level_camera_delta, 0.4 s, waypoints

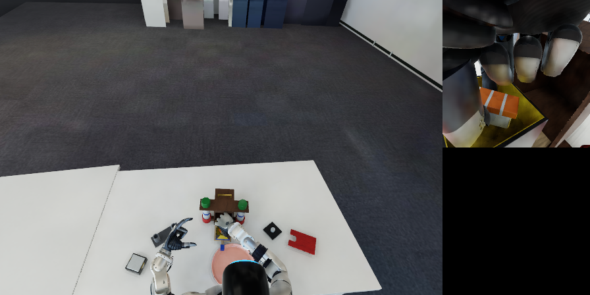R 34 1051 467, 9 99 8, 68 -1 -73, 18, tips -10 -83 123, -12 -113 123, -1 -82 78, 13 -84 73, 29 -89 66. L -85 865 372, 96 -24 16, -21 -20 96, 74, tips 12 42 135, 11 137 134, 20 80 82, 32 83 75, 44 86 63. Camera 1125, 2 73 68, 100 -3 0

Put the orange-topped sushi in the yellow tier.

R499500500500500500507t500500500i500500500m500500500 L493509501494496506502i500499500r500500500
